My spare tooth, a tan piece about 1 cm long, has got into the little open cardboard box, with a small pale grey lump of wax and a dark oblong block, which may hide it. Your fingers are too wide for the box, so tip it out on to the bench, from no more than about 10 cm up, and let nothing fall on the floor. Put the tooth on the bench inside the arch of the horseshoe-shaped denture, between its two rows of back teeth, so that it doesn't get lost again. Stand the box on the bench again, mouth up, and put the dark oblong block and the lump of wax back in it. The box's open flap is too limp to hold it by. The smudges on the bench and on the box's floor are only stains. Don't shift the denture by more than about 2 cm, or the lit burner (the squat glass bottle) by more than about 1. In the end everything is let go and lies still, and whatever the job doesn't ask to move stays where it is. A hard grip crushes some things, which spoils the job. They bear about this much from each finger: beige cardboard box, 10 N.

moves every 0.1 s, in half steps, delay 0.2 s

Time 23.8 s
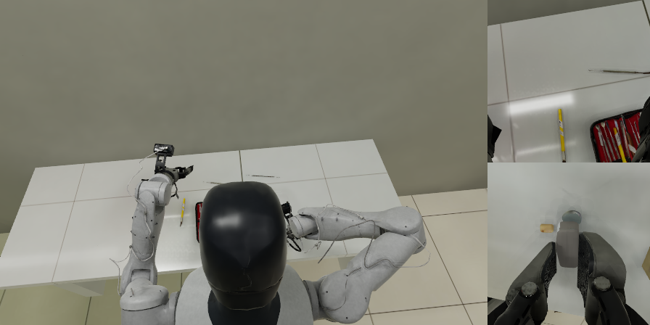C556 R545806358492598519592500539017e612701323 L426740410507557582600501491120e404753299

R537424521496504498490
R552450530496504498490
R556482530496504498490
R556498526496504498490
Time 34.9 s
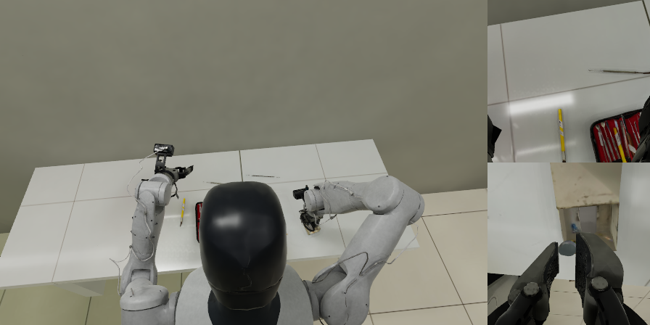C556 R563795367499600504597500524013e592666330 L426740410507557582600501491120e404753299

R514502501500490500490
R516500501500490498490
R514500501500492500490
R508500501
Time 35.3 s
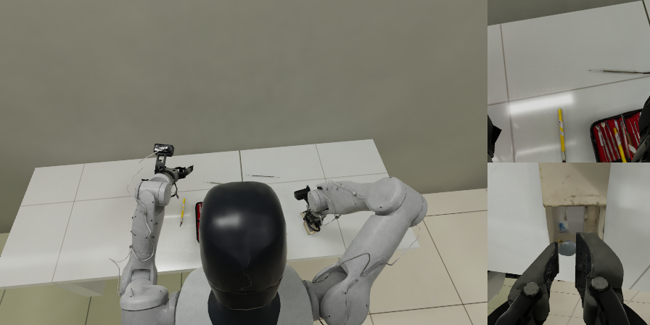C556 R566795367499600504595500531013e594666329 L426740410507557582600501491120e404753299

R504500500
hold
hold
R502510500
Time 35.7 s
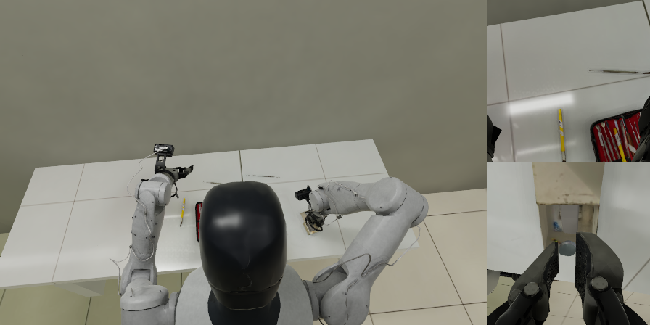C556 R568795367499600504594500534013e594666329 L426740410507557582600501491120e404753299

R502518500
R500522498
R498518500
R498516500
R498516500
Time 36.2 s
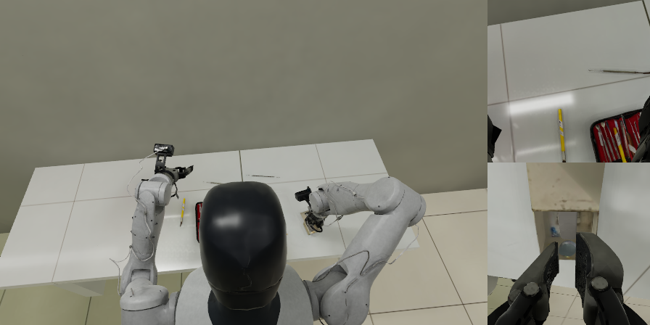C556 R568798367499600504594500534013e594668330 L426740410507557582600501491120e404753299

R500516500
R500512500
R500506500
hold
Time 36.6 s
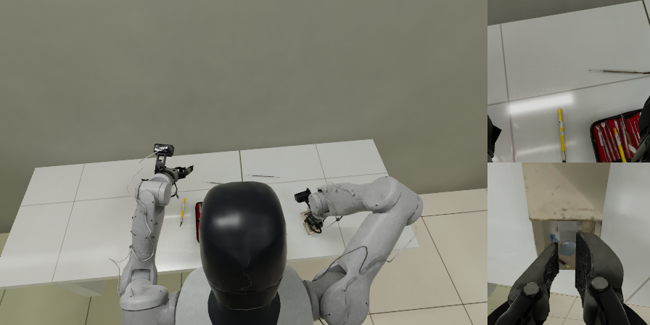C556 R568801367499600504594500534013e593670332 L426740410507557582600501491120e404753299

hold
hold
R500502500500500498514 L521504482496506502460
R500502500500500498508 L543506465492510505460
R500484500500500500505 L555508456489514507460
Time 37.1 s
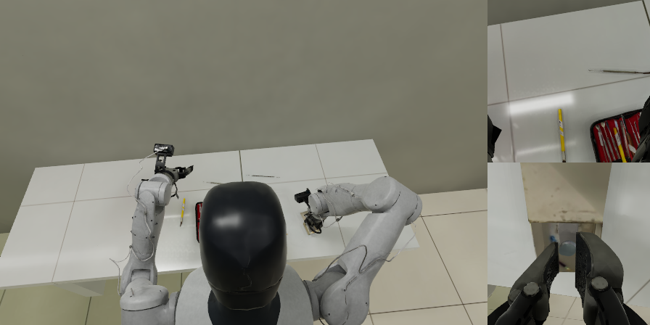C556 R568801367499600504594500534014e593670332 L426740409507558581600501491114e404753299

R502468500 L556506454489514507460e462480497
R502460500 L558506452491514507460e452472500
R500476498 L530502472495508508460
R506466498504500502500 L536504471494510506472
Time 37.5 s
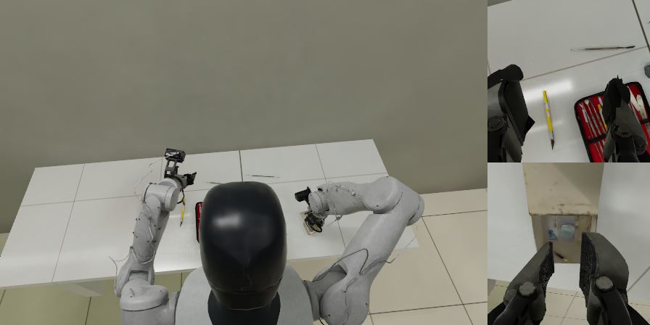C556 R568797368500600504594499534021e593668330 L437742400512564576598503482054e401751299

R514450497504500504500 L547506459492512505485e441448510
R520438501506500504500 L554506452491514507500e435432517
R512460503e523482464 L528502472495508508500
R516462501506502502500e527486458 L532502472495510508500
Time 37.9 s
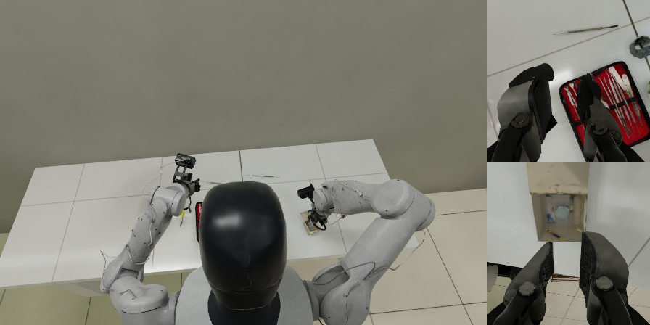C556 R570789368498600506594499534021e596663324 L446744393515569571596505474018e392744300

R524452500510502505500 L547506461489512507500e472446526
R530442504512500505500 L556506452489514507500e467430534
R518464501508500503500 L528498474497508508500
R518464501508500503500 L532502472496510506500
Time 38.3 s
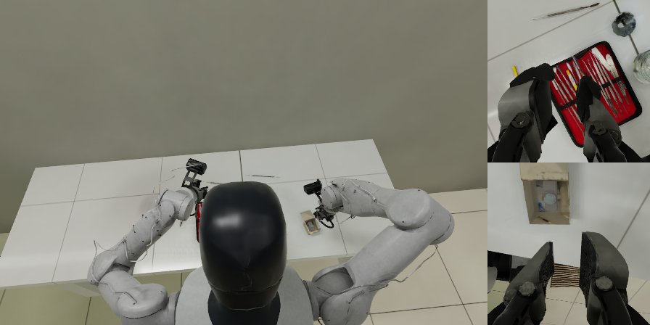C556 R575780368496599512594499534021e601658315 L455745385518574565594507466017e386735304

R524454500510500505500 L545506461492512505500e494450532
R532444504512502505500 L556506452489514507500e495434540
R518464501508502503500 L530500474495508508500
R518464501508500503500 L532502474496510506500
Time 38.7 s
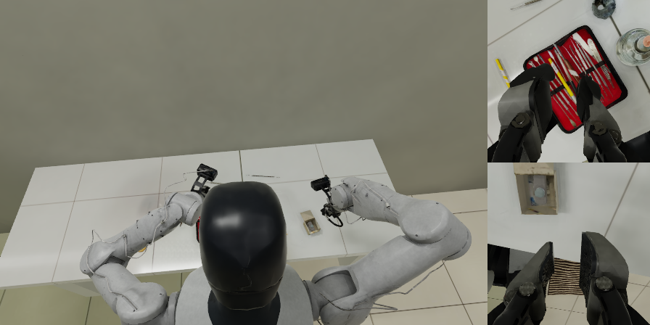C556 R580771369494598518594499534021e604655305 L463746377520578559591508459017e384726310

R524454500510500505500 L549508461492512505500
R532444504512502505500 L560510452489516507500e521446546
R520464501506500502500 L534504472496510506500e510452529
R508486501 L534506480496510506500
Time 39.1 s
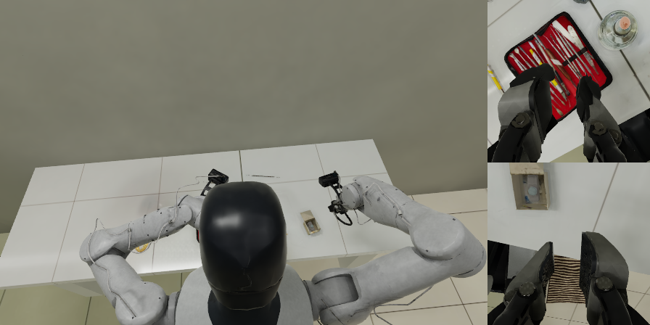C556 R584763370492597525594500534021e605652296 L472748370521583553587509452017e386718316

Re506506494 L548514469489512507500
Re506506494 L563518462487516507500e547470546
L538510479494510506500
L535512487496508506500
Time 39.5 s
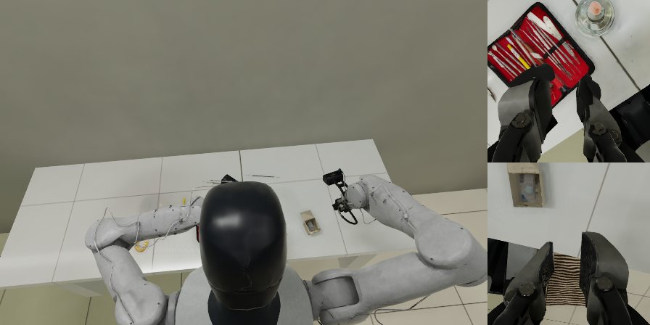C556 R586760370491596526594499534021e606651292 L481750364521586545582509444017e391712323

L551522482491510507500
L564526475487514507500e559472538
L539516485494508506500e532464524
L534516496496508506500
